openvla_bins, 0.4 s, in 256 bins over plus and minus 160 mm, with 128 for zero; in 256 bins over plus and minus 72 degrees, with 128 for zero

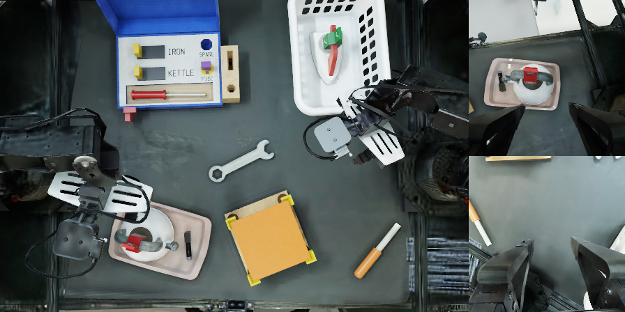R 228 -14 718, -13 42 90, -42 -85 33, 46. L -217 102 643, -15 54 83, -98 -19 -5, 54. Camera 857, -1 -4 -100

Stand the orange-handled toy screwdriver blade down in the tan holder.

129 202 141 142 139 111 178 135 87 89 165 155 108 214
